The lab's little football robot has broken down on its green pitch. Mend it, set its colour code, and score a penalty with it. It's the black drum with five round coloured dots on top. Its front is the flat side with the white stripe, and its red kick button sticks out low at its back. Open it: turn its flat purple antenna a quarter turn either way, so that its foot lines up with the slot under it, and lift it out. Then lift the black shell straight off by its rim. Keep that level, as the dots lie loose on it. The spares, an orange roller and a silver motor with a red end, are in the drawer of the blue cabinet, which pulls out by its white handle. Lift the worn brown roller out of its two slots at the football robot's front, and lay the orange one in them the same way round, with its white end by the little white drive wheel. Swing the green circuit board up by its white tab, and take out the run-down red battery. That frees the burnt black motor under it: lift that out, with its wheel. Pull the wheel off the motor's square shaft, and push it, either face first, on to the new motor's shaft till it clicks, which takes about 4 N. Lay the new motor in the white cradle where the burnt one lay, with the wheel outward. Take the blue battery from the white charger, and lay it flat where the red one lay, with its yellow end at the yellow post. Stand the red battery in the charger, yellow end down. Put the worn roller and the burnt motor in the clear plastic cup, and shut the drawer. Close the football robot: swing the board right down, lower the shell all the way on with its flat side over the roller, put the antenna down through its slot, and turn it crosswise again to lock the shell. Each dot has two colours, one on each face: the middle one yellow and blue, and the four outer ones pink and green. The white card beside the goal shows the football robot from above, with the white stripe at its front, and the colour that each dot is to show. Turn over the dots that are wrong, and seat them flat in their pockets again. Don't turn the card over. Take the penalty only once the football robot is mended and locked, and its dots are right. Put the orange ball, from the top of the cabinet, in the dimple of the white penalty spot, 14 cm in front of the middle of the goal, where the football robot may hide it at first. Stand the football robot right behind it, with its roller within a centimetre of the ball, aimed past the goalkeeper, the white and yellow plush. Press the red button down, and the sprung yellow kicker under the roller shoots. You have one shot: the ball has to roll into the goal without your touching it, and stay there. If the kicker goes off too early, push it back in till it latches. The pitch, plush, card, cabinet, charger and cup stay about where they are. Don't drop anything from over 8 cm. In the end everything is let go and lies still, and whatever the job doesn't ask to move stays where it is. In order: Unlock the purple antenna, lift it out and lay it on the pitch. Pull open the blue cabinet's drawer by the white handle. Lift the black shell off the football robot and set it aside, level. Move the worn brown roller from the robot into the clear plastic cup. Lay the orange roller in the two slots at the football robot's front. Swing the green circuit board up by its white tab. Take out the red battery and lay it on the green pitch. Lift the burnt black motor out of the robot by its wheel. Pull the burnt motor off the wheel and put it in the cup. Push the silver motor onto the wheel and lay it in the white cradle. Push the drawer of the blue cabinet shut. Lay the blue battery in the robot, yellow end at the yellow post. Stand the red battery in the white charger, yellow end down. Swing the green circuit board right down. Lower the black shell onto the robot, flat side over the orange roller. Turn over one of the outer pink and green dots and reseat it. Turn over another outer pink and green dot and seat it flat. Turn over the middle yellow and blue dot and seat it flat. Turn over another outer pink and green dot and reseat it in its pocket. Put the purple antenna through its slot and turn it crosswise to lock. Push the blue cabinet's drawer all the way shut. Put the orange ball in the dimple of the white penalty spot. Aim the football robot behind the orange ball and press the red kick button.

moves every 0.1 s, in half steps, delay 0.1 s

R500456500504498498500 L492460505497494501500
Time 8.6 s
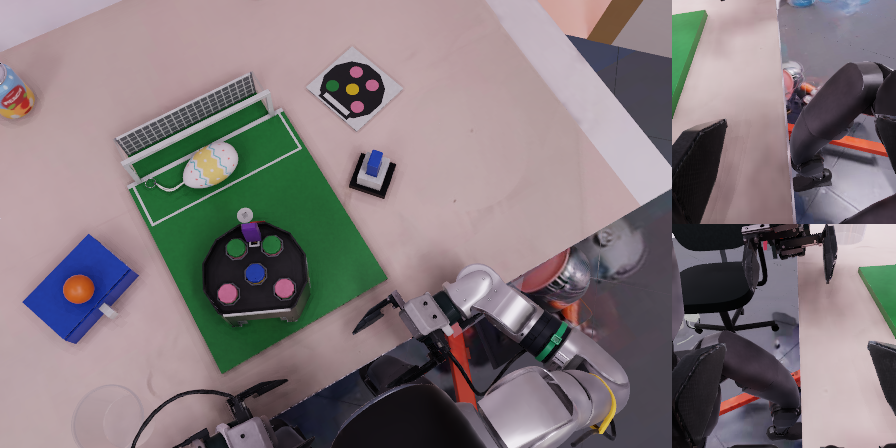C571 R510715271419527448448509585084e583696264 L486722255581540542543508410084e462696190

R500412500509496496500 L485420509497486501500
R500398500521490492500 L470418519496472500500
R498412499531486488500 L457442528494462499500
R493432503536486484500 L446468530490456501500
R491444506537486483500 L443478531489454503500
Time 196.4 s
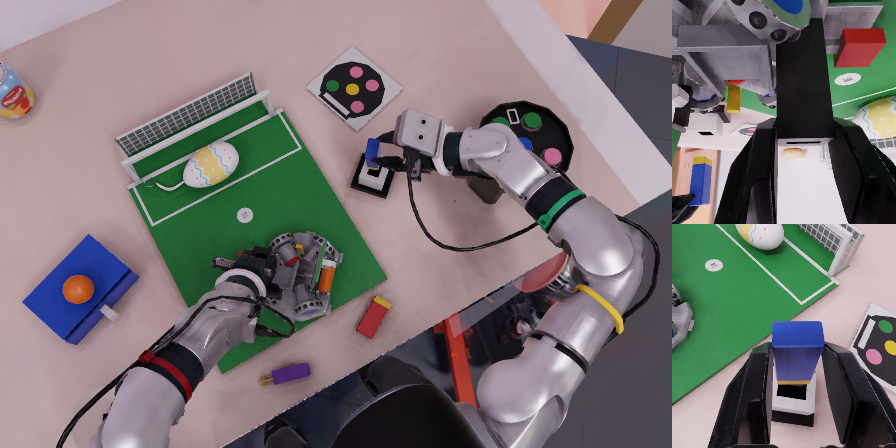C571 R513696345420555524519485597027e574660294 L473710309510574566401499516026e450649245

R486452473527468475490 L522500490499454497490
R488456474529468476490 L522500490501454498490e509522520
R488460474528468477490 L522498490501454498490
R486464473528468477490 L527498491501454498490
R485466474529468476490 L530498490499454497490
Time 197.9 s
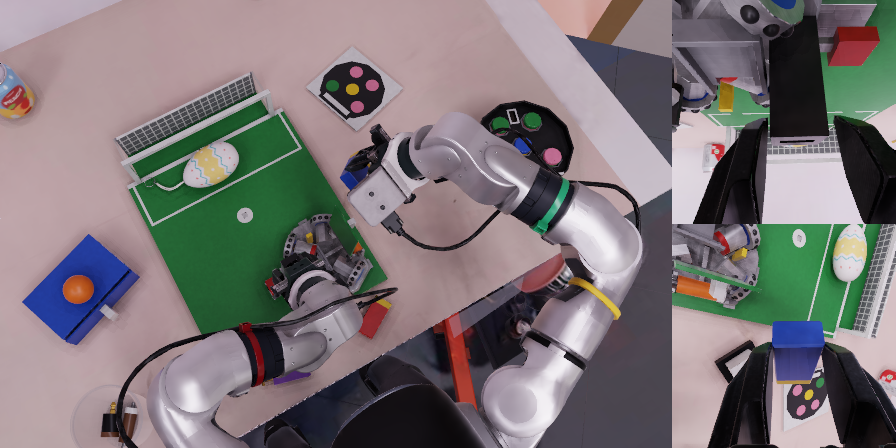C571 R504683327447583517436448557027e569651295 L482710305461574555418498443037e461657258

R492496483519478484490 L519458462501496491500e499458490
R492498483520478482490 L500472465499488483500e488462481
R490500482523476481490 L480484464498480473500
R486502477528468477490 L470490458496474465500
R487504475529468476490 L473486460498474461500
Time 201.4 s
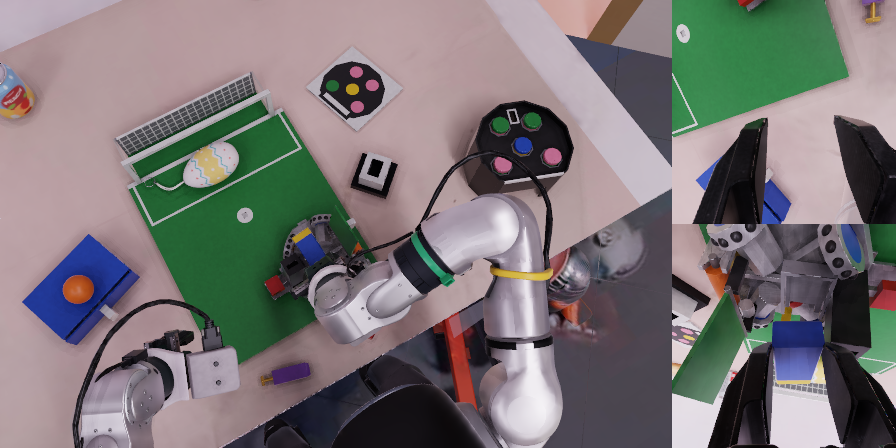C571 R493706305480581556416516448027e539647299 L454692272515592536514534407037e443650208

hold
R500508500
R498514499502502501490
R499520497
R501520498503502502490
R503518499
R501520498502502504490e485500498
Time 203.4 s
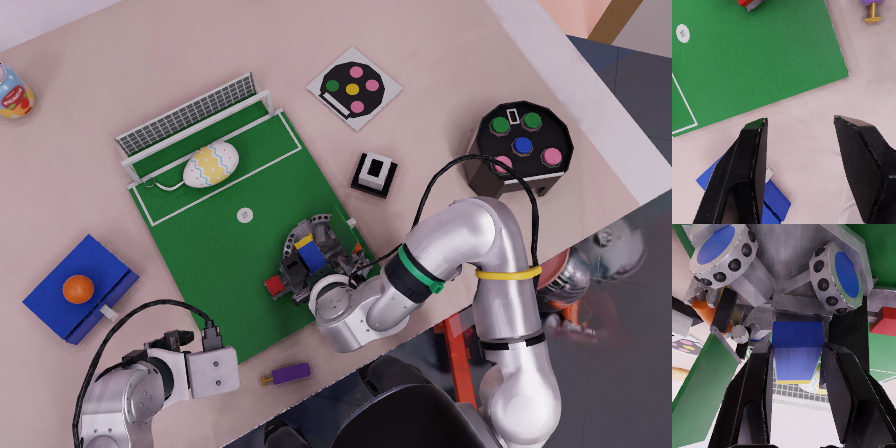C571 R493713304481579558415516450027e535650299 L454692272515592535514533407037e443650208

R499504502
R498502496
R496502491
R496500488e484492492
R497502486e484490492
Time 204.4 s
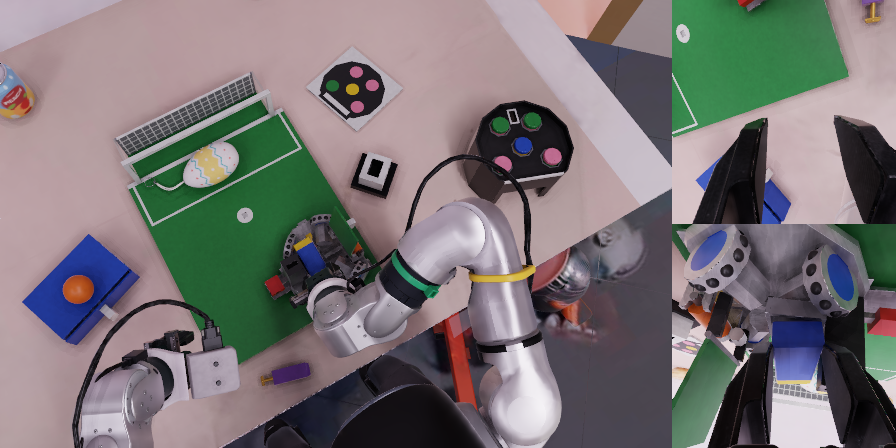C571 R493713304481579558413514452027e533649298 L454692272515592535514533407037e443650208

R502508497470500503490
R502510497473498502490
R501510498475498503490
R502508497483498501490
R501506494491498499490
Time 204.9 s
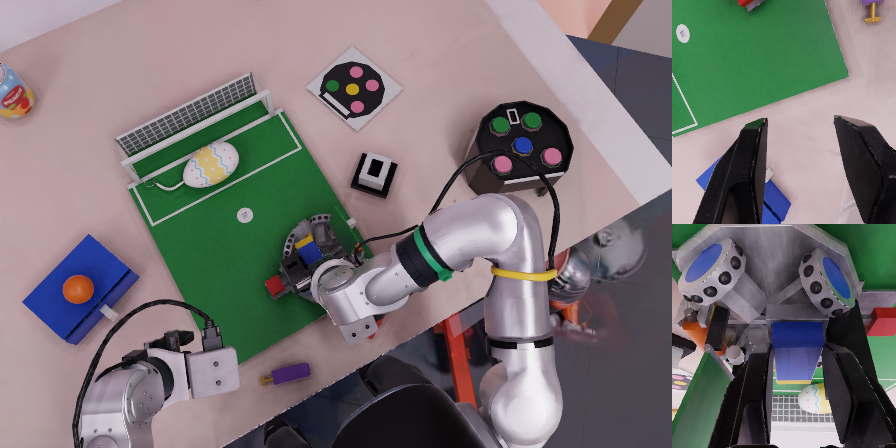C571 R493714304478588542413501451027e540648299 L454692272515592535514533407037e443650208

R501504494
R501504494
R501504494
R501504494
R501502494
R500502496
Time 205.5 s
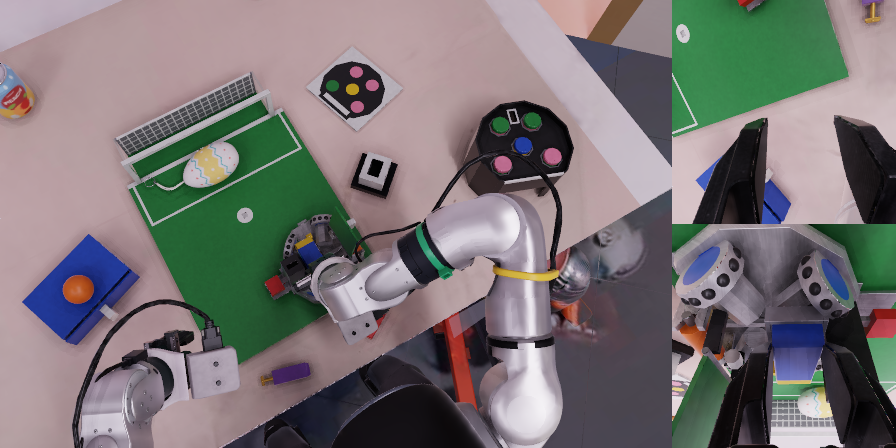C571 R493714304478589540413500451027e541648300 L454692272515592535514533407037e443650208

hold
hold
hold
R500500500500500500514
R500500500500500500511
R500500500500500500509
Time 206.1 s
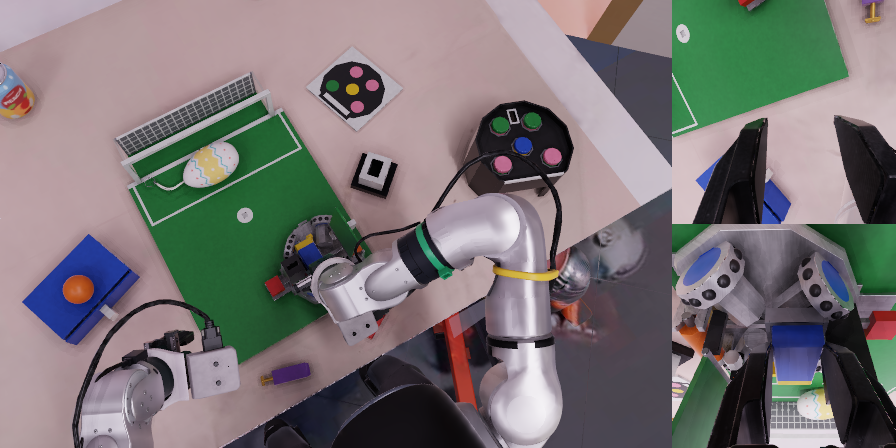C571 R493715303478589539413501450032e541648300 L454692272515592535514533407037e443650208

R497496505
R497496505
R498496503
R498498503
hold
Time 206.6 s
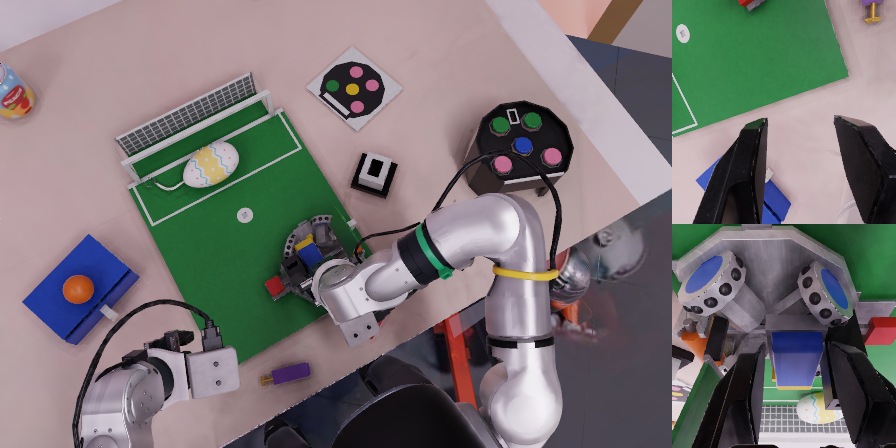C571 R493715303479590539413501450037e541648300 L454692272515592535514533407037e443650208

R505474491
R512450481
R519434469500514500500
R523436463497528498500
R525450464496540500500
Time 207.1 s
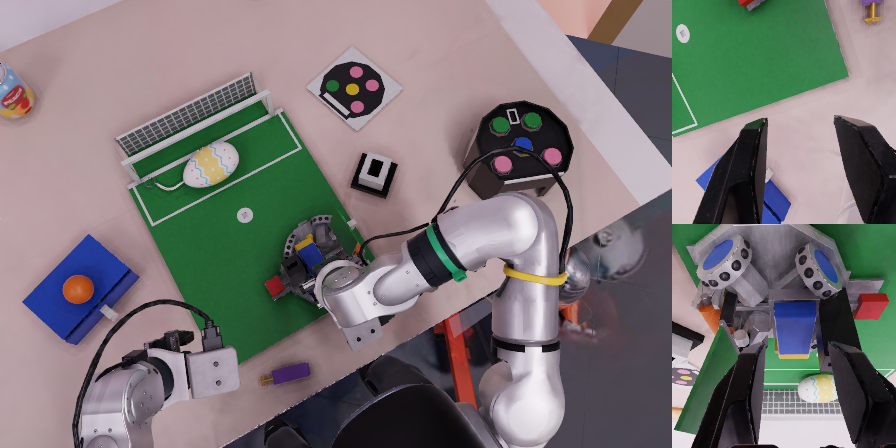C571 R495706301479589542411501454037e543644298 L454692272515592535514533407037e443650208

R527462467496546500500
R526478469497546501500
R525488471498546499500
R526502474498548499500
R525512475498550499500
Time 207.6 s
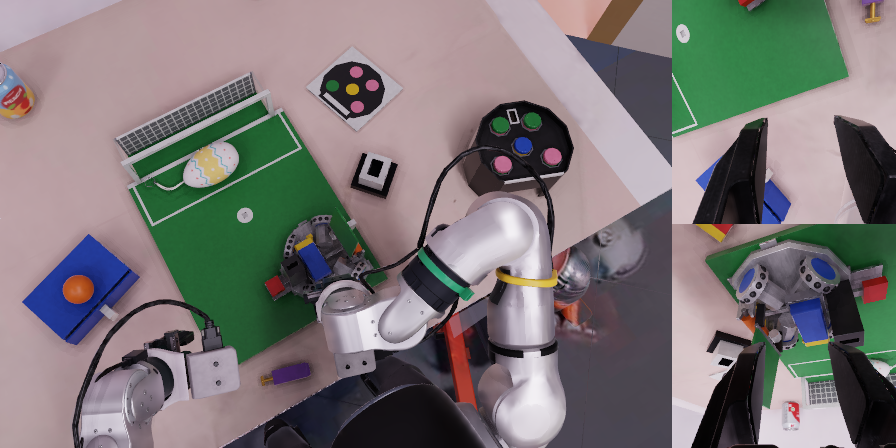C571 R499700294493589545401500483037e538640295 L454692272515592535514533407037e443650208

R525518475500550500500e444496480
R526520476499550502500e444502480
R530528478500550500500
R530536478498552499500
R528548477498548499500
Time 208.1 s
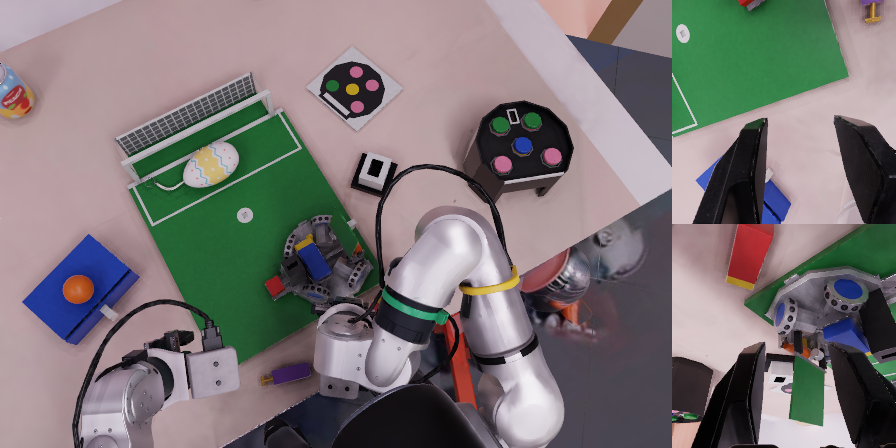C571 R504704288508589545401501517037e526641292 L454692272515592535514533407037e443650208

R523548481502544501500
R525540487501536498500e462500470
R531536484499530494500
R523534486496524495500
R517532487498520496500
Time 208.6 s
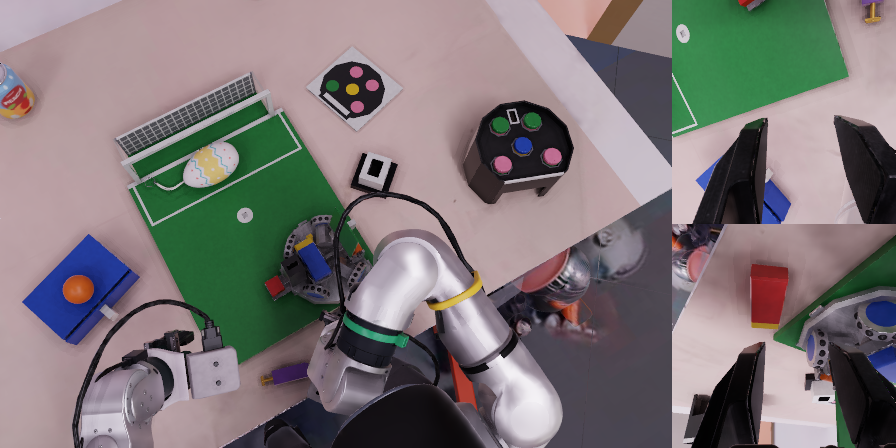C571 R507713285517589542409499541037e516646287 L454692272515592535514533407037e443650208

R513524494499516497500
R518522494499514494500
R514520497500512496500e491492488
R514518497500510496500e490484482
R513520494499510497500
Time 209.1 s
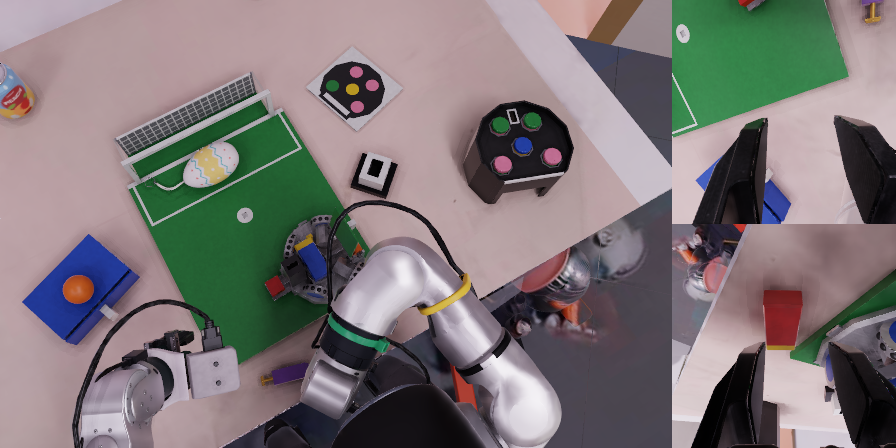C571 R508717283521589540413498549037e514649286 L454692272515592535514533407037e443650208

R515520495498510496500
R511512497498508496500
R510508499498506496500e497494493
R509506501e497492493
R508504502
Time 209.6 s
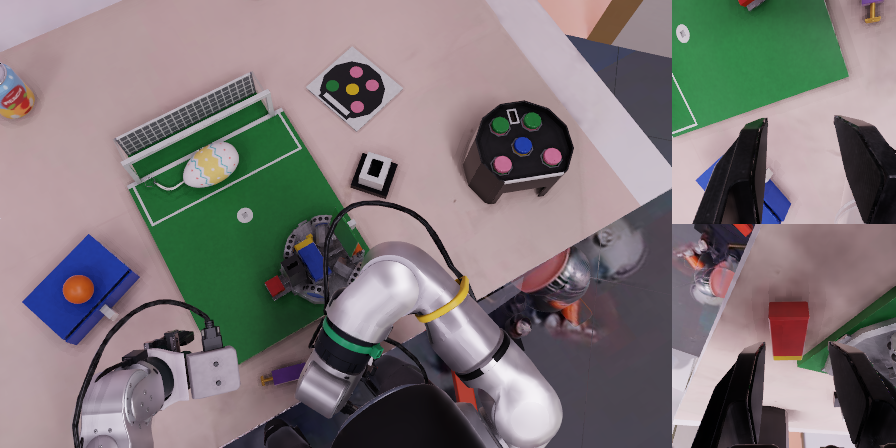C571 R508719282522589539415499552037e513648284 L454692272515592535514533407037e443650208

R512504500
R509502501
R506502501
R504502500
hold
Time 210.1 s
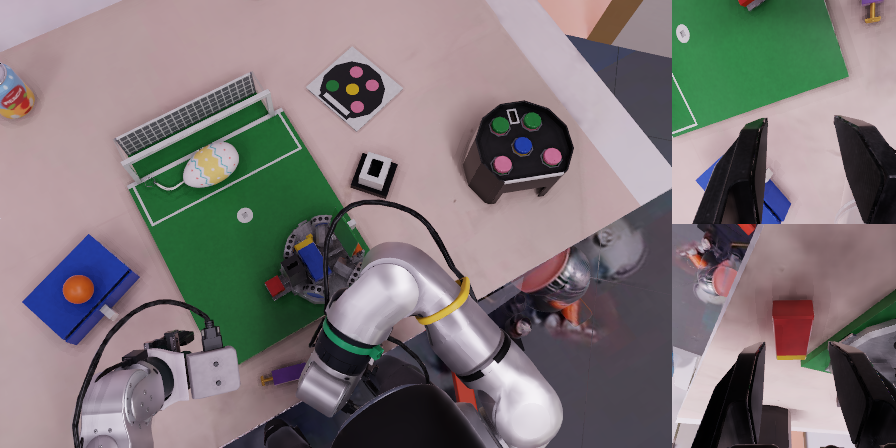C571 R509720282524589538415500553037e513647284 L454692272515592535514533407037e443650208

hold
hold
R504512505
R505522508503500499500
R505526510e493506493
R503522511e492500490
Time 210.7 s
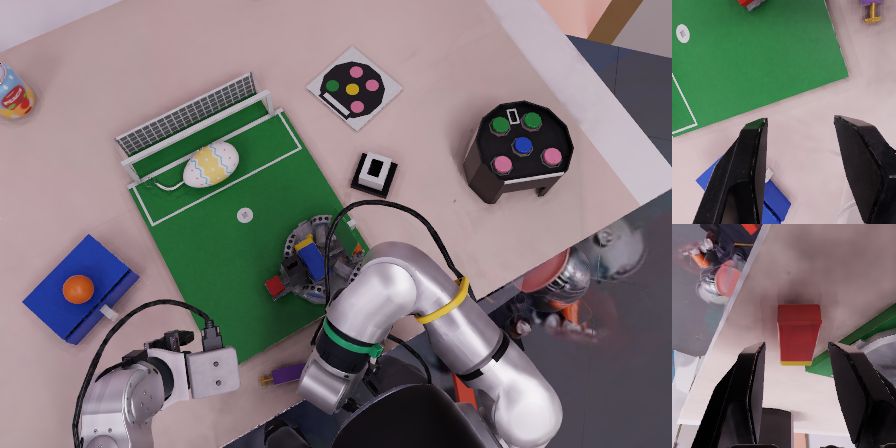C571 R510722283525589538415501553037e512648284 L454692272515592535514533407037e443650208

R503512507
R504512505
R501512506
R503516507
R502516508
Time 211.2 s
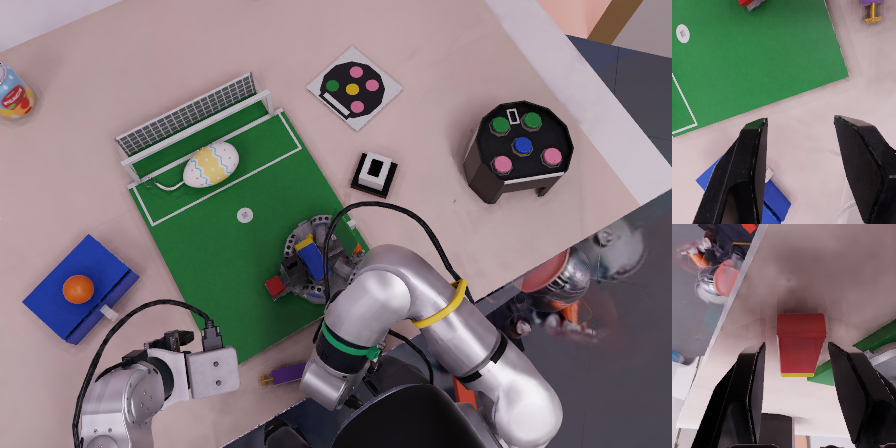C571 R511725284525589538416501554037e511649283 L454692272515592535514533407037e443650208

R499512509
R497506505
R497502505
R496502502
hold
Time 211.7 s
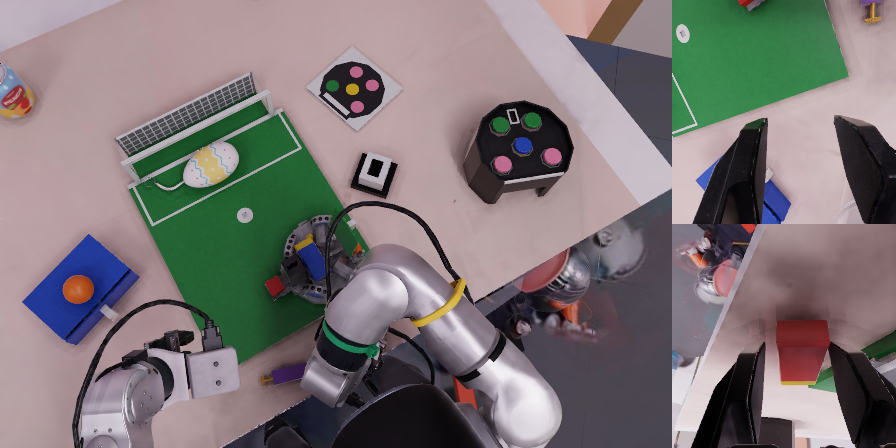C571 R512727285525589539416501554037e511650284 L454692272515592535514533407037e443650208

R499502502502498501463
R499500502502498501463
R500500500500498500473
R501500498500500500473
R501500498500500500473
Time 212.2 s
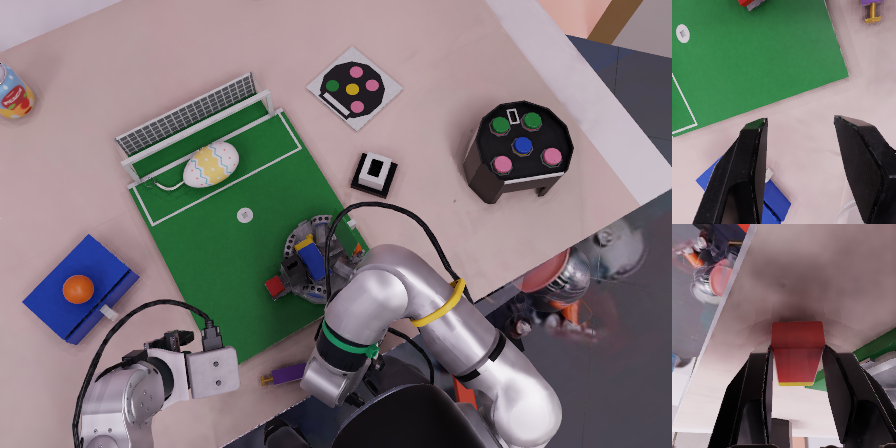C571 R511727285524589539415499553027e511650284 L454692272515592535514533407037e443650208

hold
hold
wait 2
R502480504495504504490
R503460507490508505490
R506460513481516512490
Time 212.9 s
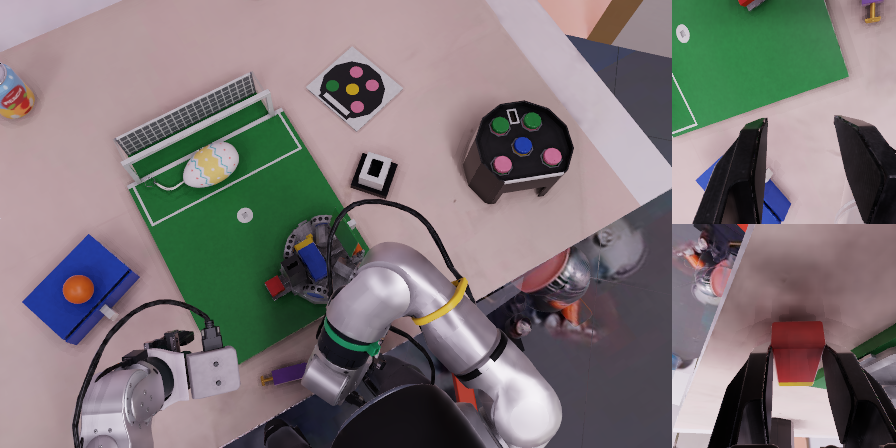C571 R512726286524589538417499555027e514649285 L454692272515592535514533407037e443650208

R504476517475520518490
R506488520471524520490
R506492520470522522490
R510494522471522520490
R510494522473522521490
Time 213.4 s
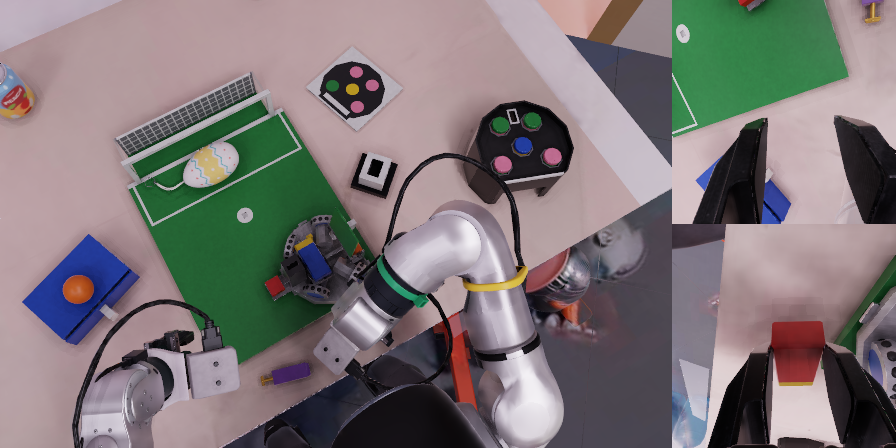C571 R514721290518597514429502571027e531643295 L454692272515592535514533407037e443650208

R507492523473522521490
R506490525474524524490
R507490528474524524490
R507490530475526525490
R507490530477524526490
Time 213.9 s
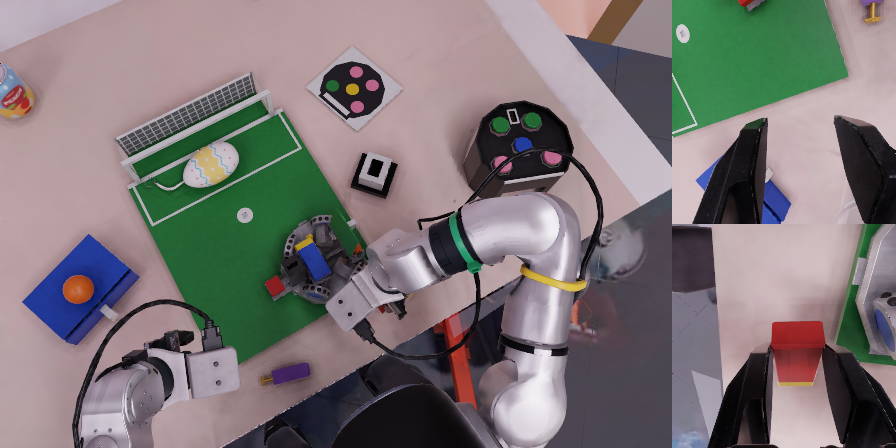C571 R517719294502600490445509583028e551644298 L454692272515592535514533407037e443650208

R507488530479526527490
R507488530480526528490
R508486533480526528490
R507486535482526529490
R507484537484526530490
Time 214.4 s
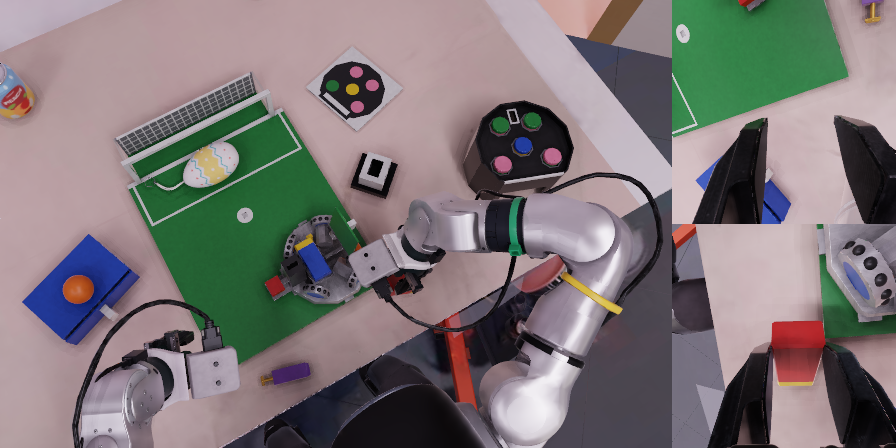C571 R520718300479595475463516591028e565647295 L454692272515592535514533407037e443650208

R507482537487528532490
R507480537489528533490
R506480539491530534490
R508480540492530535490
R509478543495532535490
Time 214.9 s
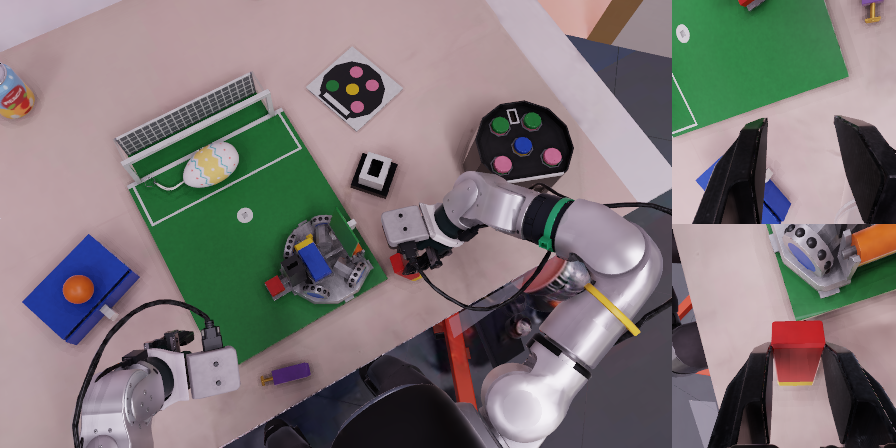C571 R524716307453584473480520596028e574651292 L454692272515592535514533407037e443650208

R509476546500532535490
R512474550504532535490
R513474551507532535490
R516474554511532535490
R516472557517534534490
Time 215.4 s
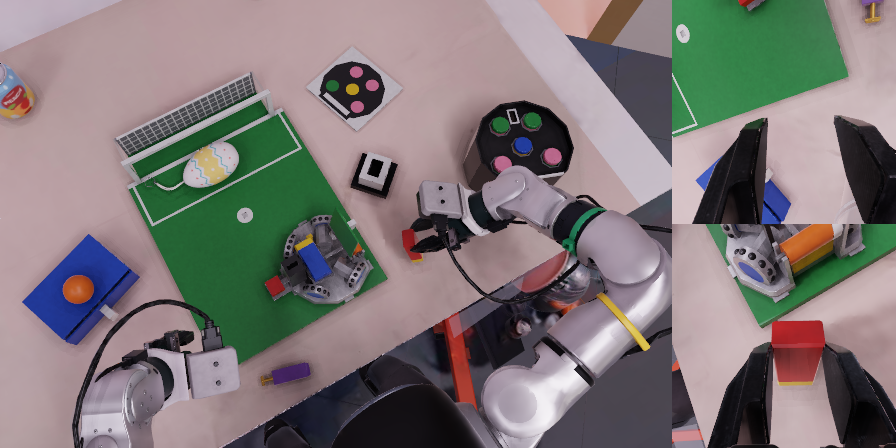C571 R527713316430570487500519598028e579653288 L454692272515592535514533407038e443650208

R521470562523534531490
R522470563527534528490
R523472561530528521490
R522474556530524516490
R520476548527520510490
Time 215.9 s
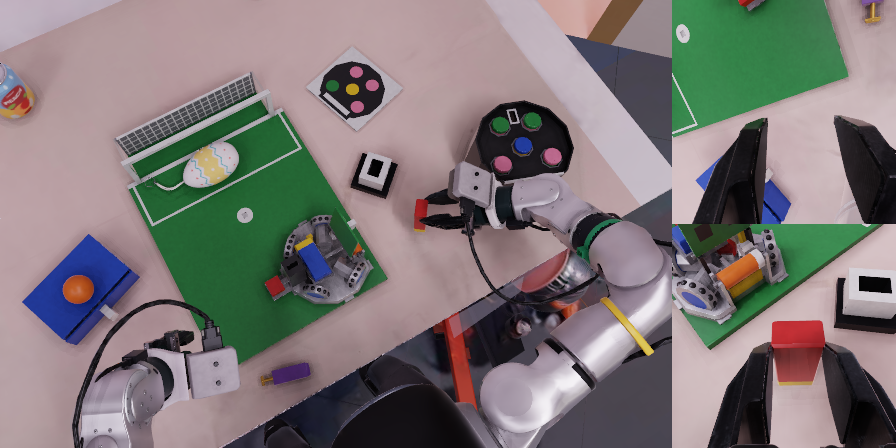C571 R532709327418556513519506598028e581655286 L454692272515592535514533407038e443650208

R513482532517514506490
R510484525516510505490
R513488525515510502490
R515488526515510502490
R511488523515508502490
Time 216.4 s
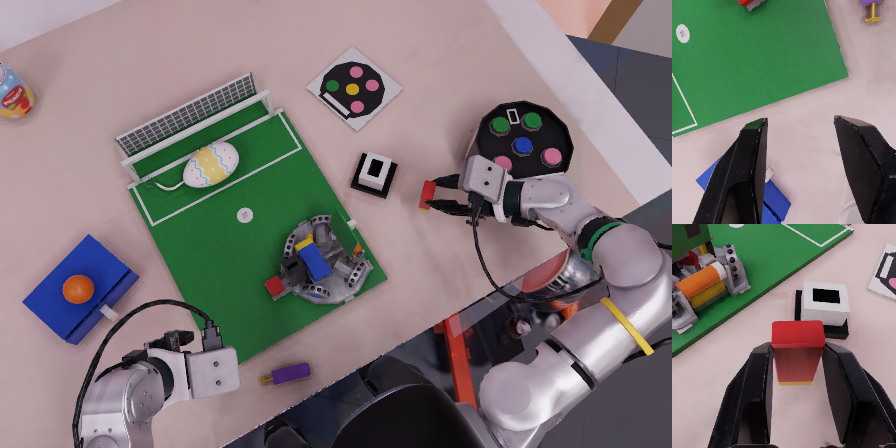C571 R534707333418550527528494596028e581655286 L454692272515592535514533407038e443650208

R512490522513508501490
R511490521513508501490
R511490521512508503490
R508492514509504501490
R505492510506502501490
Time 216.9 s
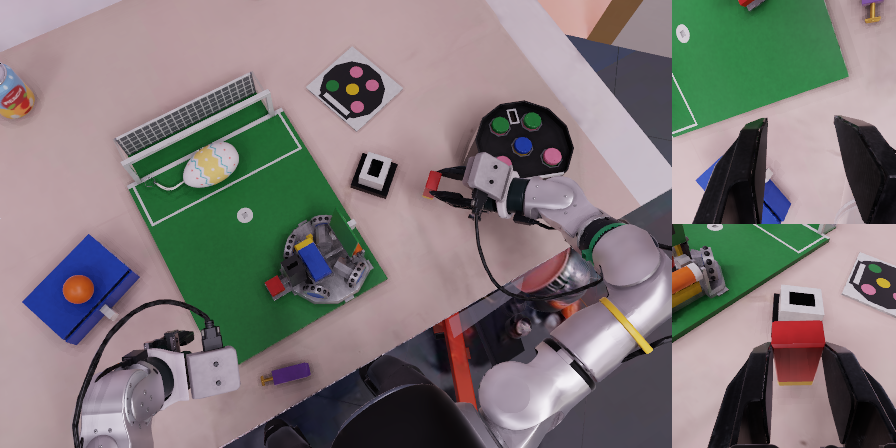C571 R536706336419547534532487594028e581656286 L454692272515592535514533407038e443650208

R505492508
R503492507
R504494505
R504496505
R504496505
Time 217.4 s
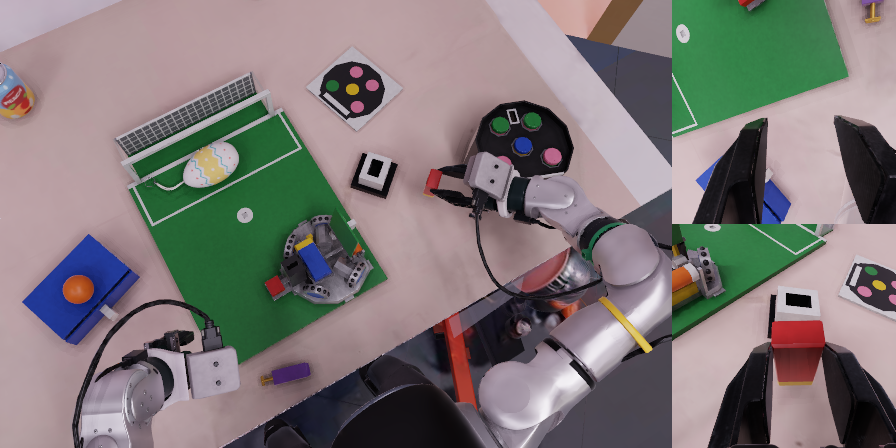C571 R536705337419547535532486594027e581656287 L454692272515592535514533407038e443650208

R502496504
hold
hold
R475498518
R450498532
R433498543500504500490
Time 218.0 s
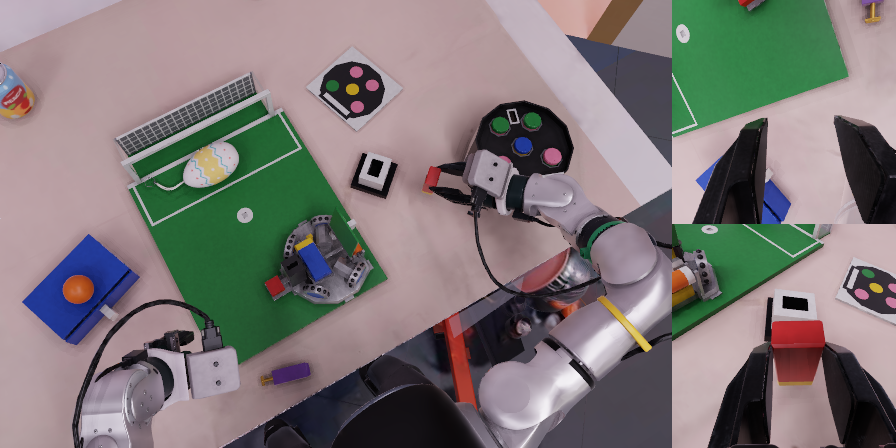C571 R534705338419546535532486594027e580656287 L454692272515592535514533407038e443650208

R437498541
R458498530
R465498526
R468494525
R465494523
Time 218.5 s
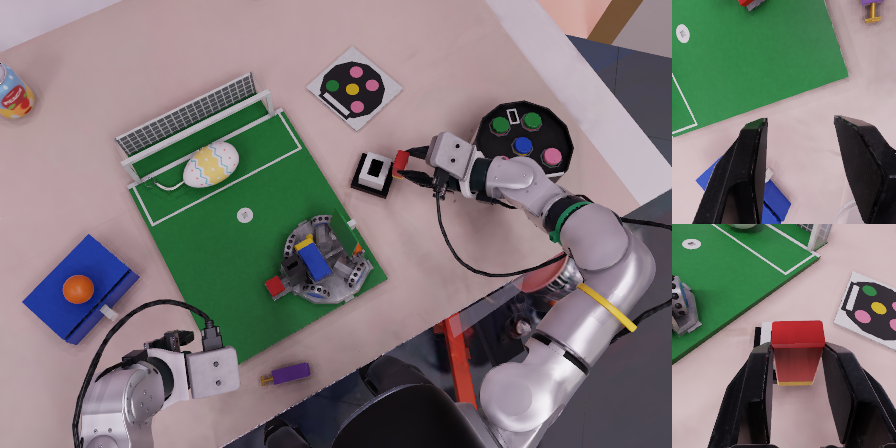C571 R523706345420547536534486593027e574658293 L454692272515592535514533407038e443650208

R473494521
R478494517503502499490
R483492513
R481494507
R480498502
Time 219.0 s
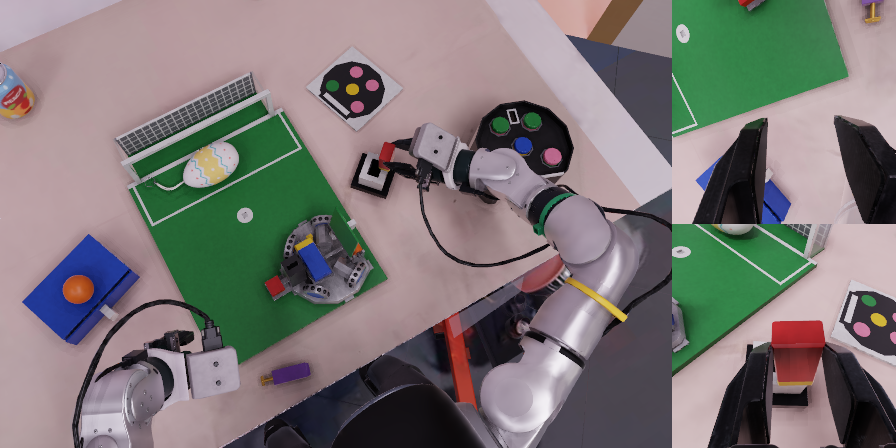C571 R519706348420547537535485593027e571659295 L454692272515592535514533407038e443650208

R478498501
R477498500
R482498498
R487494499
R491492499
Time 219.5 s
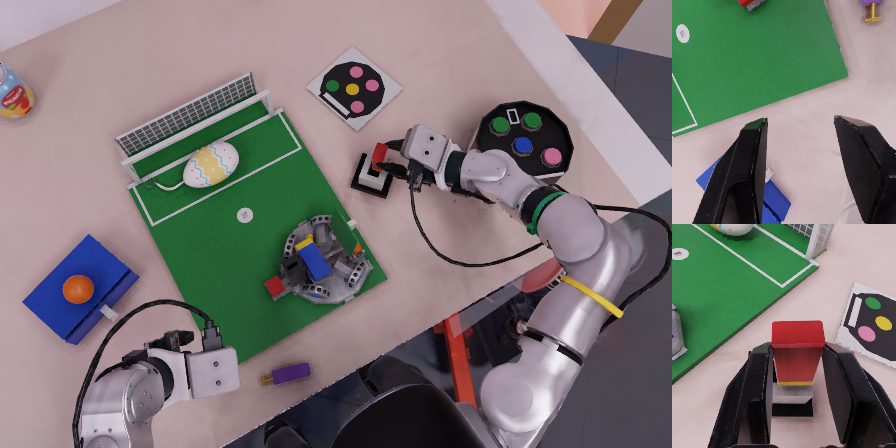C571 R516707348421547538535485592027e570659296 L454692272515592535514533407038e443650208

R491494499
R493494500
R493494500
R493494500
R496498500
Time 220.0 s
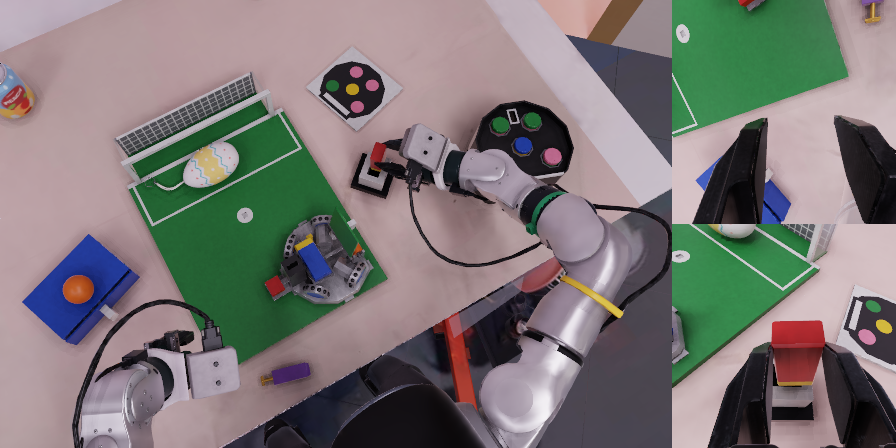C571 R516706348420547538535485593027e569659296 L454692272515592535514533407038e443650208

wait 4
R499504497
R498508496
R499512494
R499514494501498498490
R500508496
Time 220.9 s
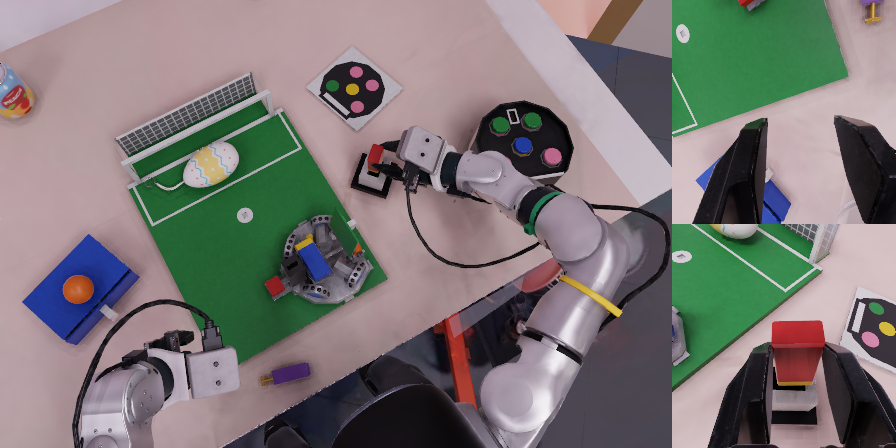C571 R515707347420547537534484593027e569659296 L454692272515592535514533407038e443650208

R501506498
R501506494
R498506487
R499506486
R501508494489500503490
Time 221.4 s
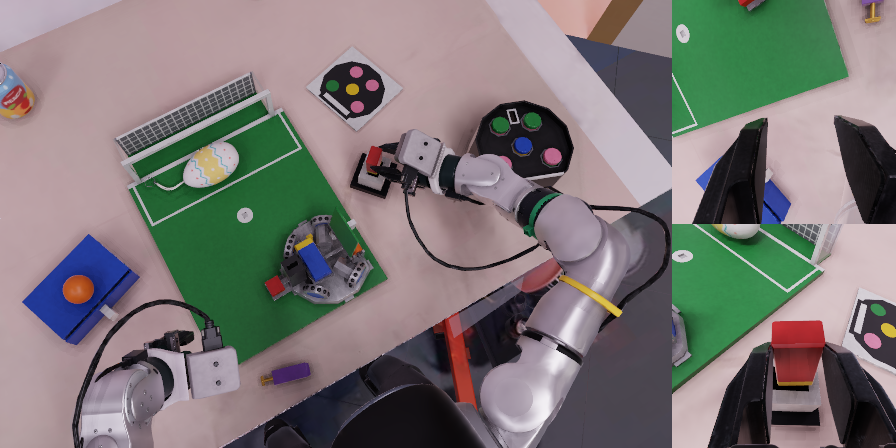C571 R514707347420546538534483593027e569660296 L454692272515592535514533407038e443650208

R507510504480500506490
R507508507480500506490
R506512509480502506490
R508516510478502505490
R507516507483502504490
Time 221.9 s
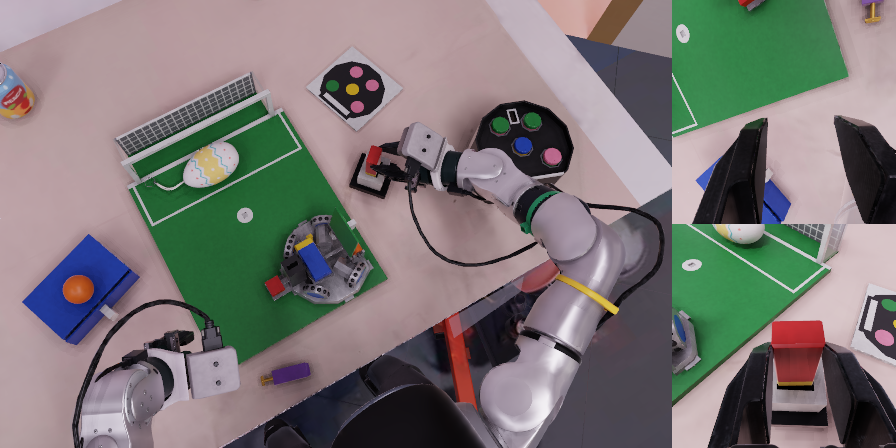C571 R514707347417546533534494594027e568661297 L454692272515592535514533407038e443650208

R509520505485502502490e500522500
R510524504486502501490e503526499
R507522504488502500490
R506528501491502495490
R509534496493500493490
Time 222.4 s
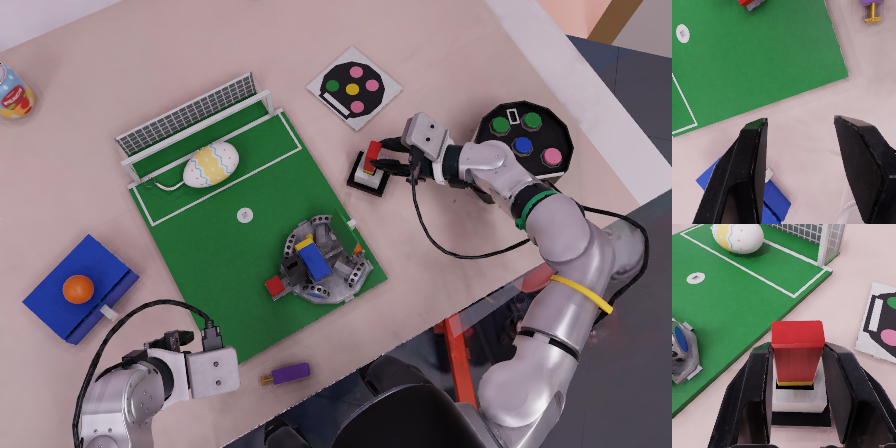C571 R514708349415543530534502594027e567665298 L454692272515592535514533407038e443650208

R510534495493500493490
R510540495491502492490
R511546493491504492490
R511546493491504492490e505524496
R512538491491500492490e508520495
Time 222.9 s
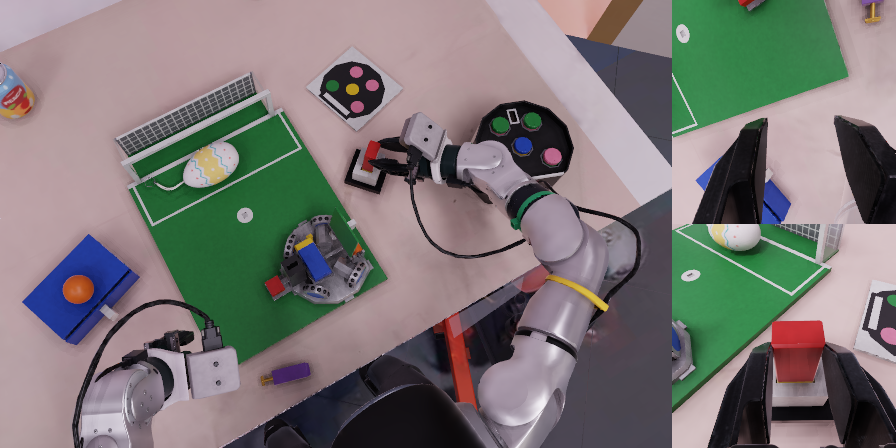C571 R514711349416545529534503594028e566667298 L454692272515592535514533407038e443650208

R506504501
R505502503
R504502500
R506502501
R507502500
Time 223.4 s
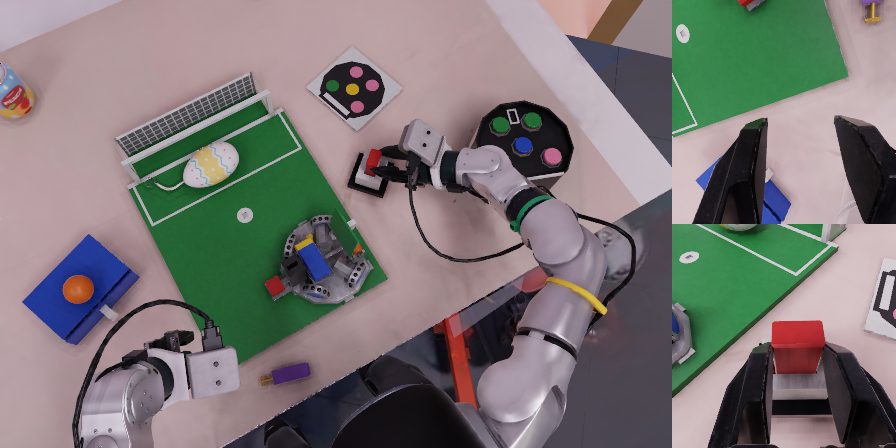C571 R514714349416547528534504594028e567669297 L454692272515592535514533407038e443650208

R504502500
R504502500
R504502500
R503502499
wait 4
R500502500500500500514 L501498503504488490500
R500502500500500500514 L503496507505476480500
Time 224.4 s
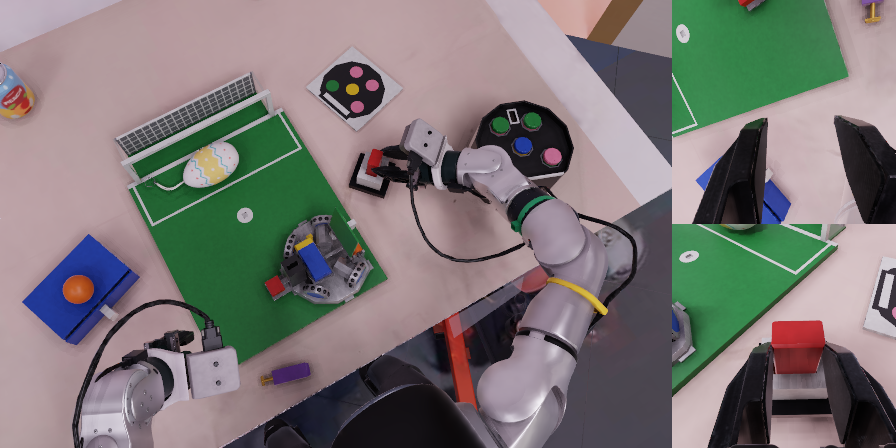C571 R515714349416547528534505594028e567669297 L454692272515592536515534407038e443650208

R500502500500500500513 L504496509508466472500
L505496510508464468500
R520484491 L505496510508464468500
R545472481501498498500 L505496510508466468500
R536470464501490484500 L505496510507466469495
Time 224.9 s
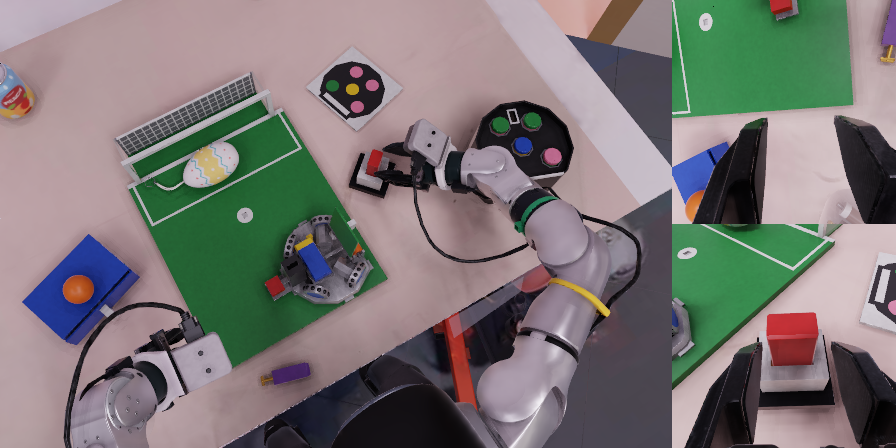C571 R518713348417548529535504593041e569667297 L454691274523586545543533416038e444650205

R511478452499480471500 L505496510507466469495
R488488448498476461500 L505496510508464468500
R488500448496476457500 L505496508508464468500
R487504449495476455500 L505496508508464468500
R487504452495478455500 L506498509507466469500
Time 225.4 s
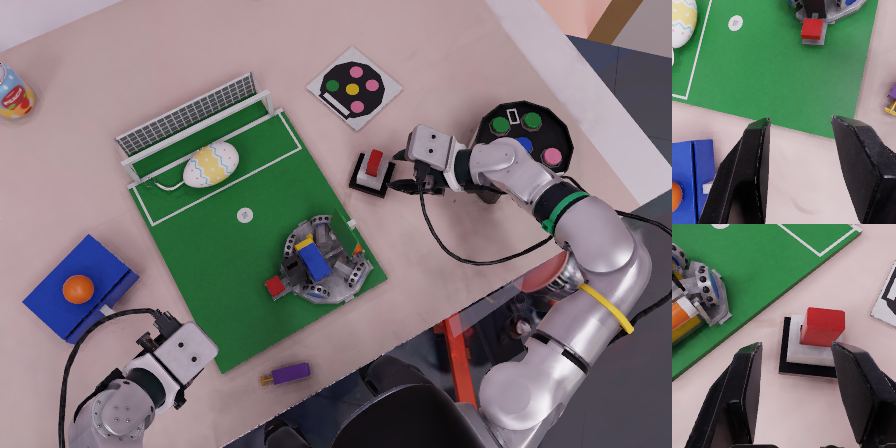C571 R519707340426565519522496598041e574657293 L455690276528577558570525433035e445650203

R489502453498478454460 L506498509508466468500
R491500454498478454460 L505498508508466468500
R489498453497476456473 L505498508508466468500
R488496455497476456492e473488514 L505496510508466468500
R490494456500476455500e467490515 L505496510508466468500
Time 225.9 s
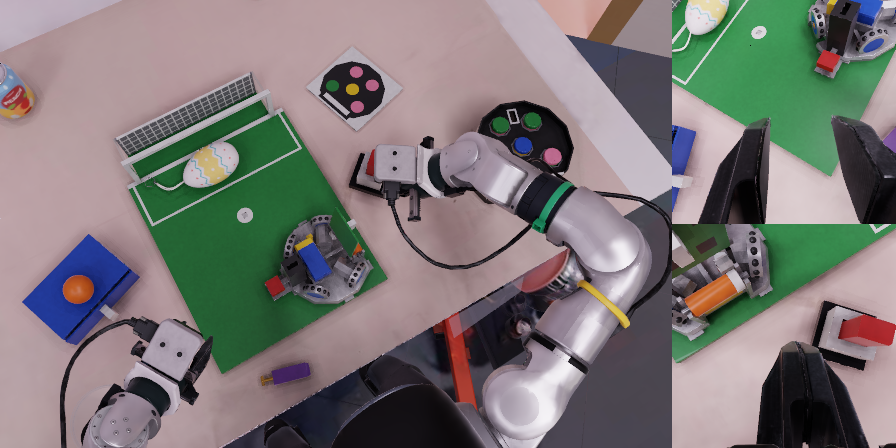C571 R517705331448585508504493600000e570651294 L455689278527566570589511455035e446650200

R485486460503476457500 L505496510508466468500
R482480461502476459500 L504498505505476477500
R484482462502478459500 L503500502503488488500
R489488465501480461500
R495494471501482463500
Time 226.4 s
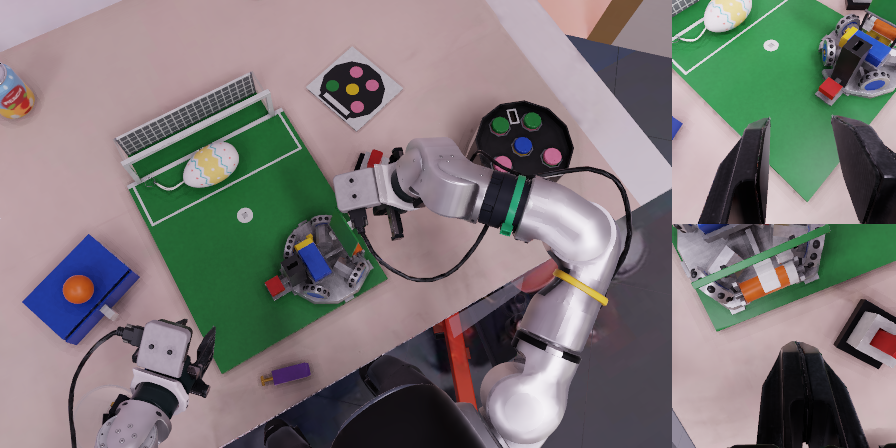C571 R513702322476597501484495599000e561647297 L456689280524559577596497472035e446650199

R496494476502486471500
R498494487502492482500
R499494490501492487500
R496494491501492487500
R493492489503490483500
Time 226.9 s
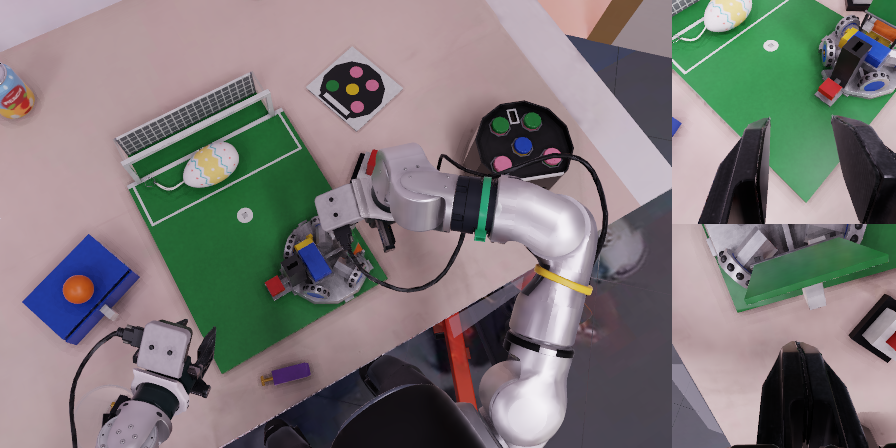C571 R513701317493600499475500597000e554644298 L456689280524559577596497472035e446650199

R493492489503490483500
R495492490503492483500
R495494492503494488500
R497496498504496493500
R499496502
